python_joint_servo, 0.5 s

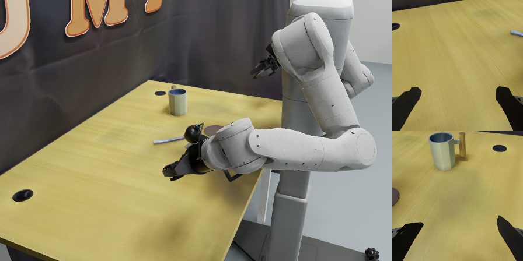R joints -125 -79 152 -121 1 29 82, 250 -393 163, 74 34 -58, 38 -92 -6, 82. L joints 124 -79 -153 -121 1 30 -81, 254 410 171, 75 -29 -59, -36 -93 0, 82. Camera -93 1096 696, 34 -81 -48, -92 -39 0
right.servo_j([-2.180, -1.387, 2.652, -2.106, 0.011, 0.504, 1.432])
right.gripper.move(0.082)
left.servo_j([2.166, -1.386, -2.669, -2.107, 0.021, 0.518, -1.414])
left.gripper.move(0.082)

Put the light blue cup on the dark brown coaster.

left.servo_j([2.064, -1.396, -2.530, -2.036, -0.009, 0.546, -1.338])
